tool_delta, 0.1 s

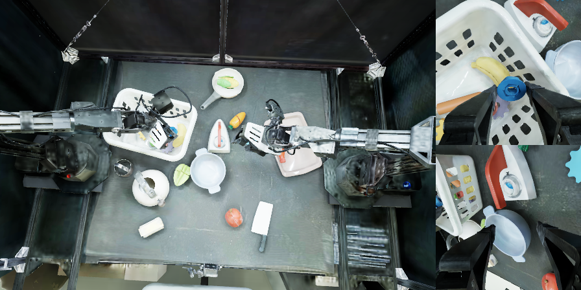R 75 844 231, -58 80 15, 76 60 -24, 50. L -144 851 274, 55 82 15, 59 -25 -77, 33. Camera 962, 0 97 26, 100 0 0

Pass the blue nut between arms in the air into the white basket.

R516513504487503505501 L502485506506492489489
